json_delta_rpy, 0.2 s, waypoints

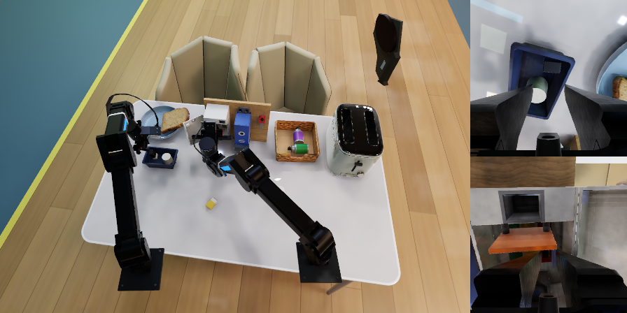R 592 58 142, 100 -8 -4, 8 100 2, 18. L 518 356 104, 2 -17 -99, 99 10 0, 38. Camera -191 -28 1101, 54 0 -84, -4 -100 -3

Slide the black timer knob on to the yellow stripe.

{"right": {"position": {"x": 1.6, "y": -1.9, "z": -2.0}, "rotation": {"roll": -0.8, "pitch": 0.4, "yaw": -0.1}, "grip": 0.20}, "left": {"position": {"x": 0.2, "y": 0.0, "z": -0.1}, "rotation": {"roll": 0.0, "pitch": 0.1, "yaw": 0.0}, "grip": 0.46}}
